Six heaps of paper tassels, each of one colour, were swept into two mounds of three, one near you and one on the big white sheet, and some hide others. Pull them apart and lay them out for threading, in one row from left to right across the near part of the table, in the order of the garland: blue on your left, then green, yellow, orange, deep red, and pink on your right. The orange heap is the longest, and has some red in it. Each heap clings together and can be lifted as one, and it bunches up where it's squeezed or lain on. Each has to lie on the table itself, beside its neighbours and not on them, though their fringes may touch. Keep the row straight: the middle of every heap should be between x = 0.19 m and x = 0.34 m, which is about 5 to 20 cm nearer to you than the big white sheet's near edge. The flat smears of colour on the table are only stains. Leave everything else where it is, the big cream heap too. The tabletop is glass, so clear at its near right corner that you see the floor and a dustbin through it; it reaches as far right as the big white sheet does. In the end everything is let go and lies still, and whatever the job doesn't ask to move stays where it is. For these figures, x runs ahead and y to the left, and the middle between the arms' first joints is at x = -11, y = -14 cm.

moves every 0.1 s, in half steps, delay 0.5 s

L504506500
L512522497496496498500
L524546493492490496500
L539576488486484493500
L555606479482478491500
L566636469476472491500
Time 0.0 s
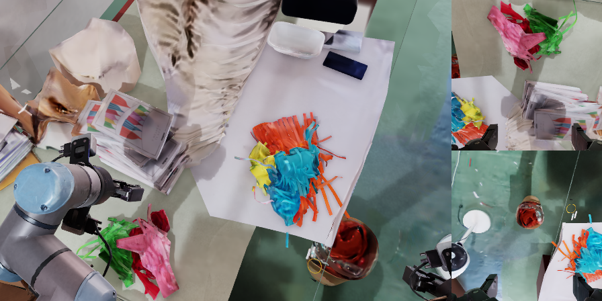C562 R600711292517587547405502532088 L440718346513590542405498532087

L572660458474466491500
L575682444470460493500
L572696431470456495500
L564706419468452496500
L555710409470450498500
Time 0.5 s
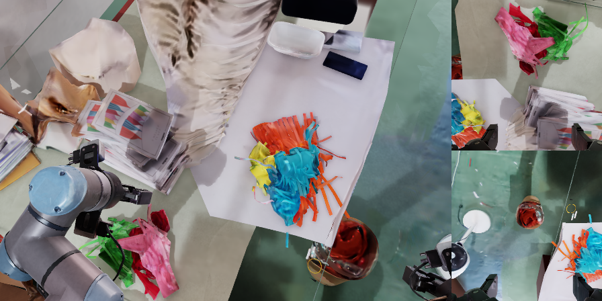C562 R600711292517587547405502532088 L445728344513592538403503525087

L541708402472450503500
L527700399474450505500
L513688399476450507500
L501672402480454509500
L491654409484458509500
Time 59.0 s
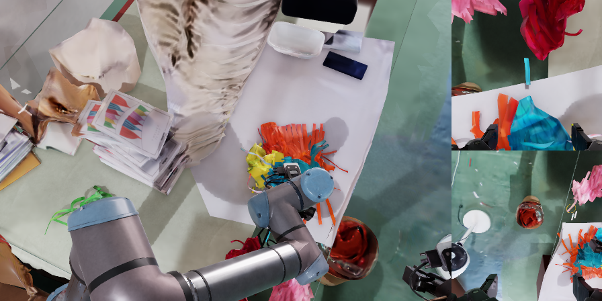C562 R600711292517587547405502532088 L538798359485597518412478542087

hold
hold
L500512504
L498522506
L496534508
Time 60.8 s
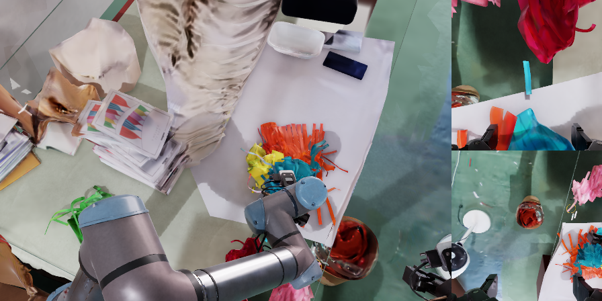C562 R600711292517587547405502532088 L536810360485597518412478543087

L477506519498512502500
L479504517498514502500
L479504517498514502500
L481502517498512502500
L483500515498510502500
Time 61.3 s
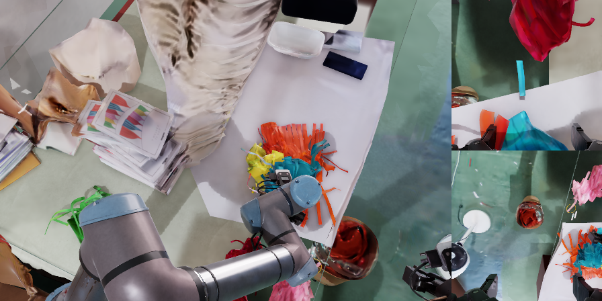C562 R600711292517587547405502532088 L534812362485597518413478545087

L485500515498510502500
L485500513498510502500
L487500511498508502500
L487500511500508502500
L490500509500506502500
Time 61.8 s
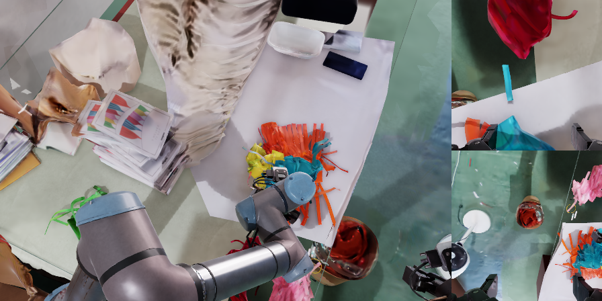C562 R600711292517587547405502532088 L531812364485597518417478550087

L490500507
L492500508500506502500
L492500508
L492500508
L492500508498504500500
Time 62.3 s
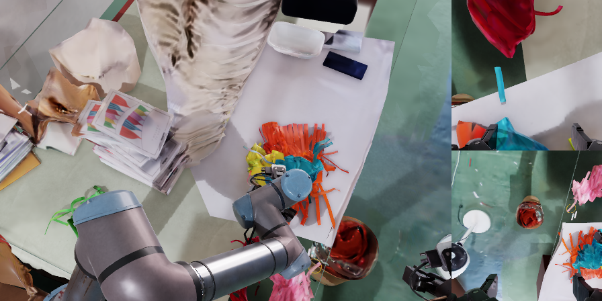C562 R600711292517587547405502532088 L529812366485597518419477554087

L492500508
L494500508498504500500
L494500506498506500500
L494500506
L494500506
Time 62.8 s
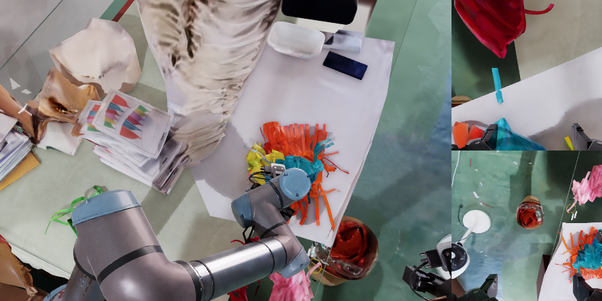C562 R600711292517587547405502532088 L528812367484597518421477556087

L494500506500504500500
L494500506500504502500
L494500506
L496500504
L496500504
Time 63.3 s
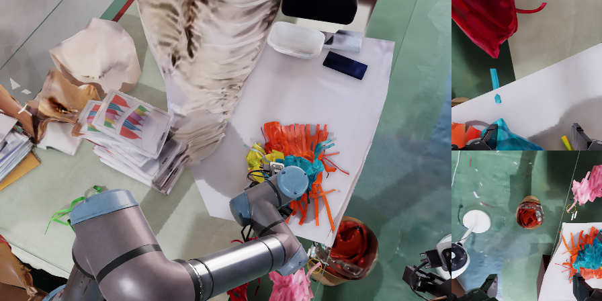C562 R600711292517587547405502532088 L527812368485597518422477558087

hold
hold
hold
hold
hold
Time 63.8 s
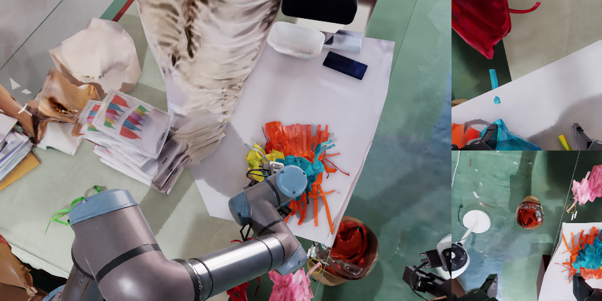C562 R600711292517587547405502532088 L526812368484597518423476560087

hold
L508456490
L515410481
L535370490500500498461
L554344499500500498461
L568334509500500498461
L558370511
L561368515500500500471
L544404510500500500486
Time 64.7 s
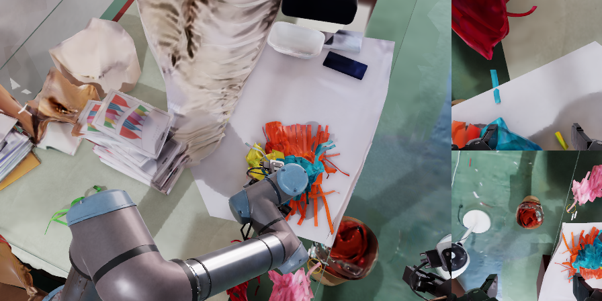C562 R600711292517587547405502532088 L527806368484597518423476560087

L532432508
L518460503
L510480501
L506492498
L504496498
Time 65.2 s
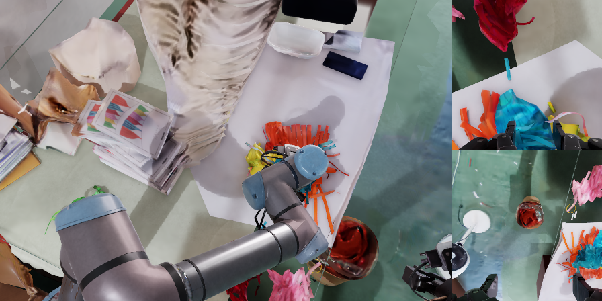C562 R600711292517587547405502532088 L536785370484597518423477560048

hold
hold
hold
hold
hold
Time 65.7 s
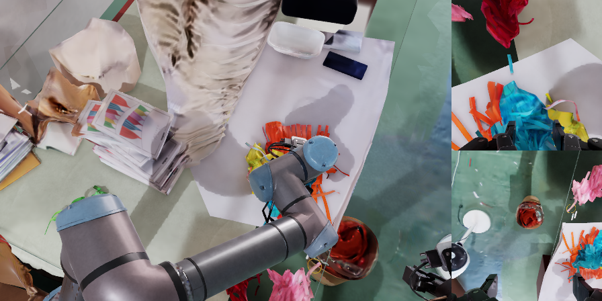C562 R600711292517587547405502532088 L538780370484597518423477560048

L500504500500502500500
L504504502498506500500
L512506505496514500500
L520508507494524502500
L529508511490534501500
L537510514488544503500
L545512516486552503500
L551516519484560503500
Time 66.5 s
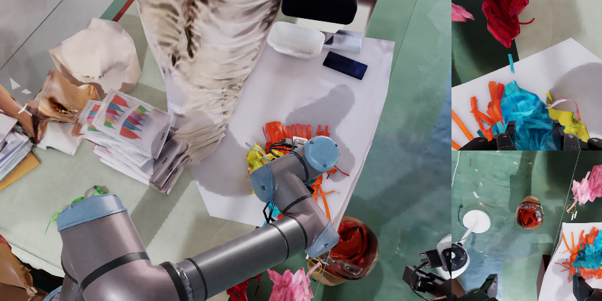C562 R600711292517587547405502532088 L538780370485597518424477561048

L557518521484568503500
L561520521482574503500
L565524523482580501500
L567526523482582501500
L567526525482584499500
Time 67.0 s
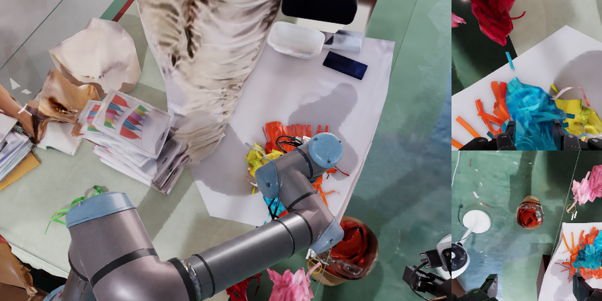C562 R600711292517587547405502532088 L544782372487598515439480577048

L567528525482586499500
L565528525484586497500
L563528525484584497500
L559528523486582497500
L557528523488578495500
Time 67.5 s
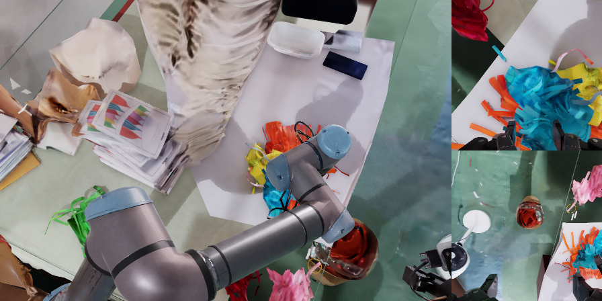C562 R600711292517587547405502532088 L553786375491599510475488596048

L551526521488574495500
L547524518490568496500
L541522518492560496500
L533518516492550496500
L527514513494540496500
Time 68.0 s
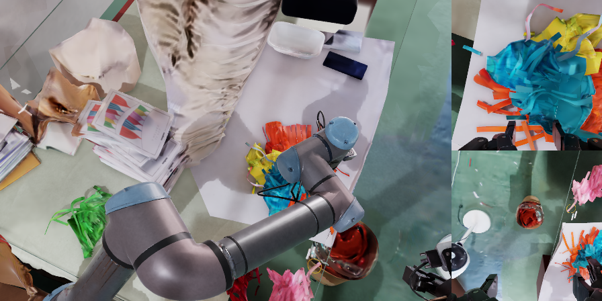C562 R600711292517587547405502532088 L564791378496600504522497597048

L520510509496528498500
L512506507498518498500
L506504504498510500500
L502502504
hold
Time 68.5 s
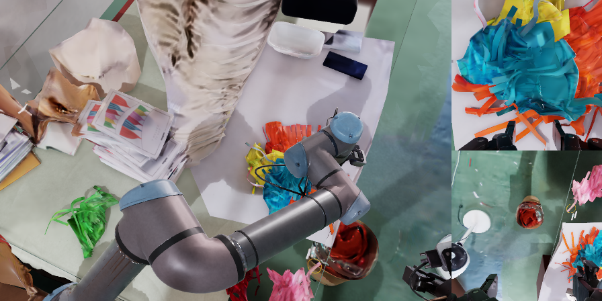C562 R600711292517587547405502532088 L570794380499600501548500588048

hold
hold
hold
hold
hold
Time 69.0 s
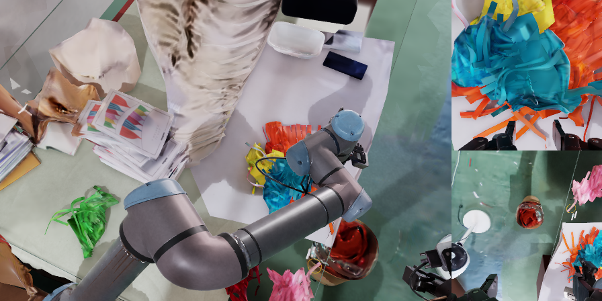C562 R600711292517587547405502532088 L571795381499600500555500584048

hold
L502510500
L502522500
L504532502
L504542502
L506546502
L506546504
L500546504
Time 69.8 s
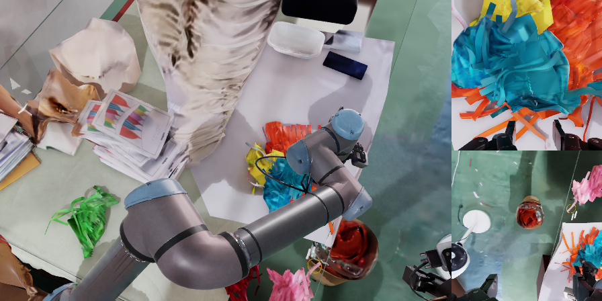C562 R600711292517587547405502532088 L571795381499600500555501583048

L496546506
L484536507
L474526509
L465516510
L459508510
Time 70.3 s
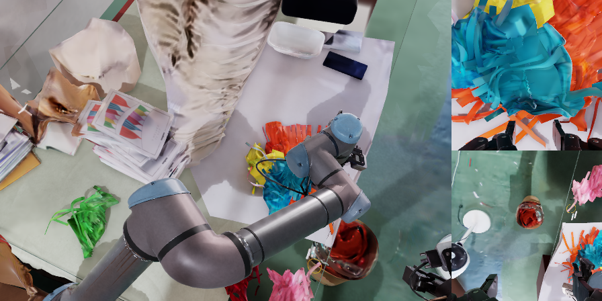C562 R600711292517587547405502532088 L572801382499600500555501584048

L457500510
L455494510
L455494510
L455494510502502498500
L466494508
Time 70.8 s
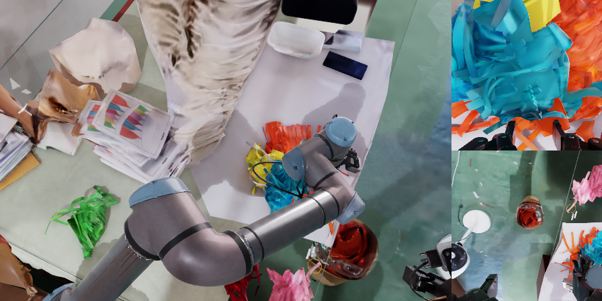C562 R600711292517587547405502532088 L568806383499600499555501584048

L468494508
L470494508
L472494507
L472494507
L474494507
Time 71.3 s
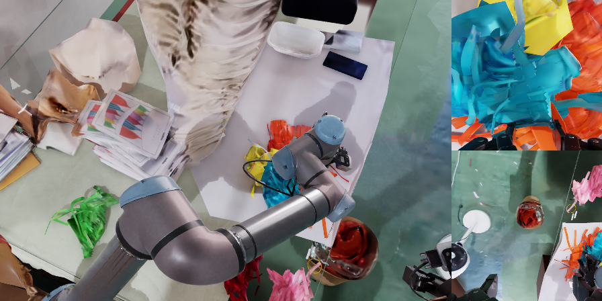C562 R600711292517587547405502532088 L562806384499600500555501583048

L474494507
L478496507
L478496505
L480496505
L482496505
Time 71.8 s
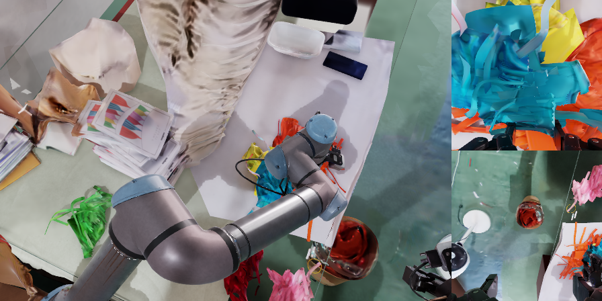C562 R600711292517587547405502532088 L558806386500600500556500583048

L484494503
L486494503
L488494503
L490494503
L490496503
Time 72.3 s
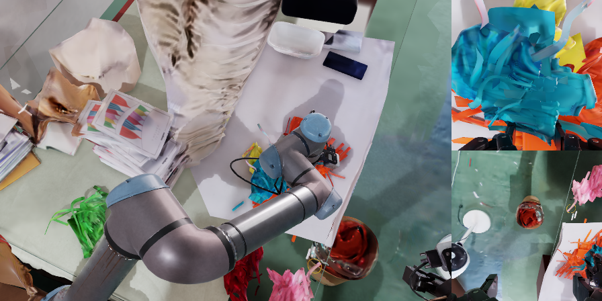C562 R600711292517587547405502532088 L554806386500600500556500583048

L490496503
L490496501
L492496502
L492496502
L492494502
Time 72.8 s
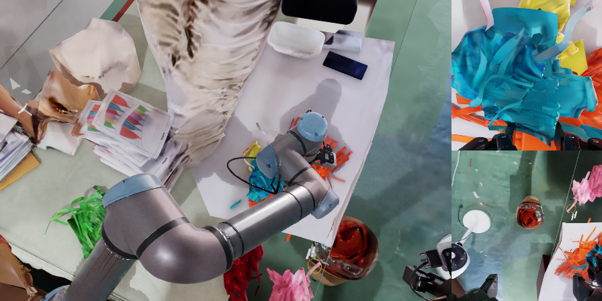C562 R600711292517587547405502532088 L552806387500600500556500583048

L492494502
L492494502
L492496504
L492496504
L492496504
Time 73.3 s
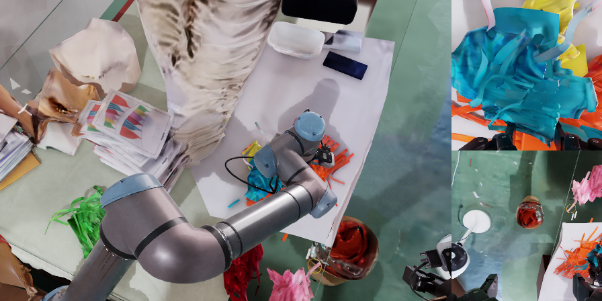C562 R600711292517587547405502532088 L551806387500600500556500583048

L494496502
L494496502
L496496500
L498496500
L500496500
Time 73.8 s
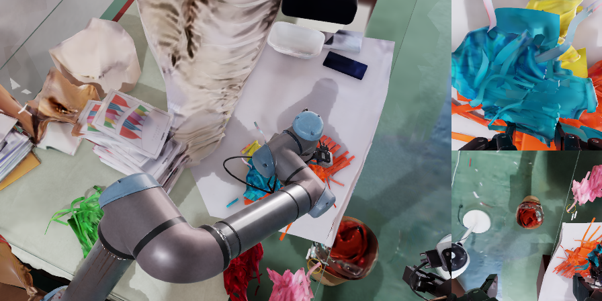C562 R600711292517587547405502532088 L550806387500600500556500583048

L500496500
L500496500
L500496500
hold
hold
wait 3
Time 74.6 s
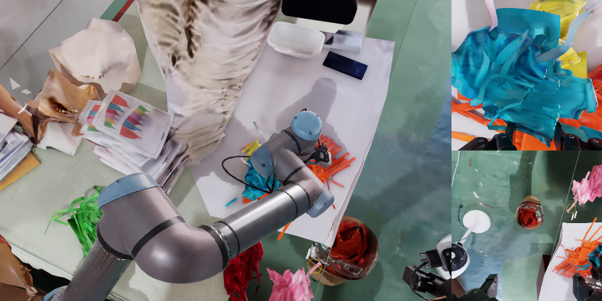C562 R600711292517587547405502532088 L549805388500600500556500583048

L502454498
L504406496
L496362492
L487332485
L475318481
L477358483
L471354481
L479398487
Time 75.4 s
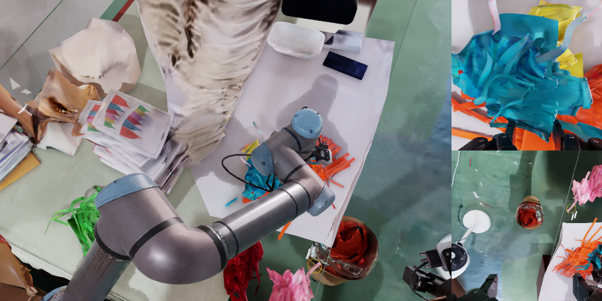C562 R600711292517587547405502532088 L549799387500600500556500583048

L484428491
L490458496
L494478498
L496488500
L498494500
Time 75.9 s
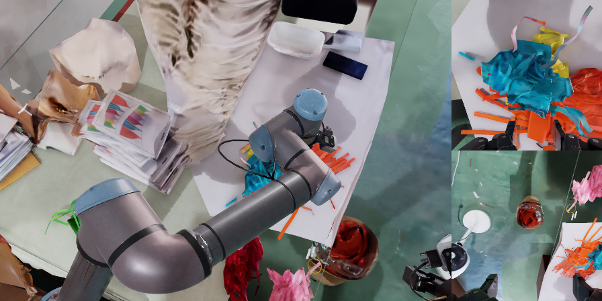C562 R600711292517587547405502532088 L546775385500600500556500583048

hold
hold
L502504500
L502504500
L502504500
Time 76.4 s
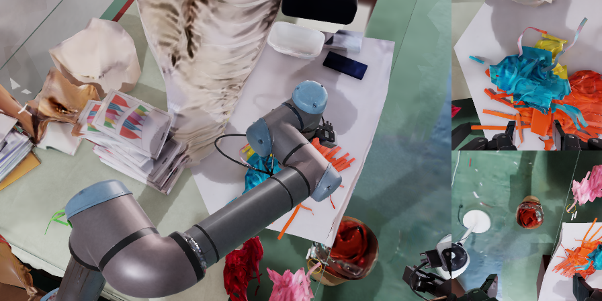C562 R600711292517587547405502532088 L545770384500600500556500583048

L502504500
L500504500
L500504500
L500504500
L500504498
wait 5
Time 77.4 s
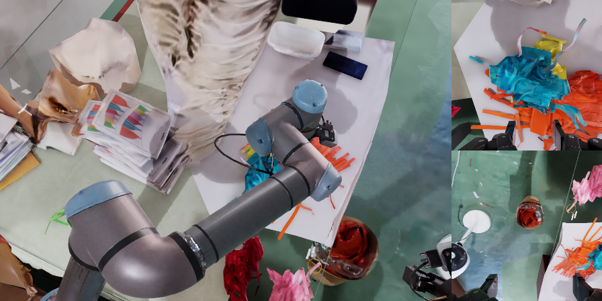C562 R600711292517587547405502532088 L545770384500600500556500583048

L500500502500498500500
L504502508500492500500
L507506514502484498500
L513512525502474498500
L516518537504462496500
L522524547504450494500
L525530557506440494500
L529536564506432492500
L530540572506424492500
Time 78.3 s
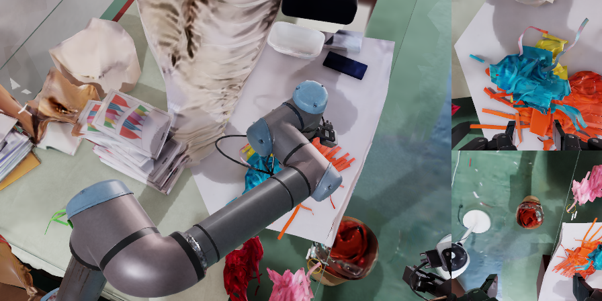C562 R600711292517587547405502532088 L546771385500600500552500585048

L532544578506418490500
L532548582507412488500
L532552584507408488500
L530554586507406486500
L528556587505406486500
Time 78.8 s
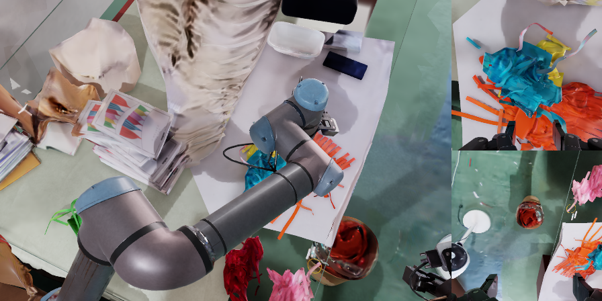C562 R600711292517587547405502532088 L549775392502600503526496597048

L526556585505406484500
L524556585505408484500
L522556581503410484500
L518554577503414484500
L516552573503420484500
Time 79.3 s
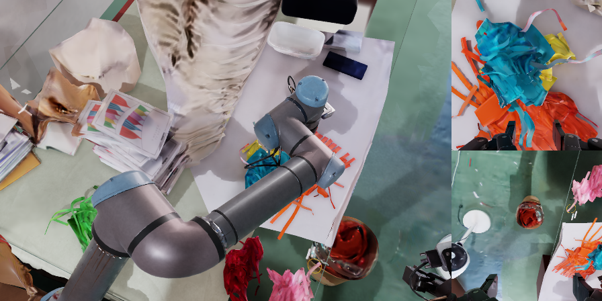C562 R600711292517587547405502532088 L554783404505599508479493597048

L513546567503428484500
L511542559503436486500
L507536550501446488500
L506528540501456490500
L502520530500468492500
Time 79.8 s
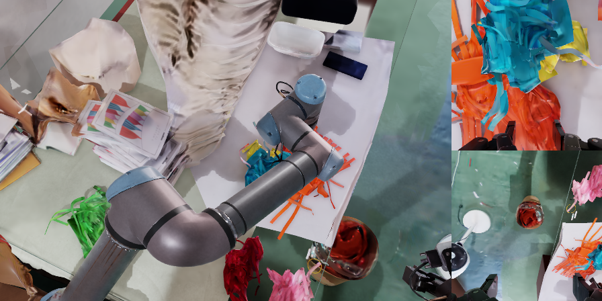C562 R600711292517587547405502532088 L558791416508599513437495577048

L501512520500480496500
L499508512500488498500
L500504508500494498500
L500502506
L500500504
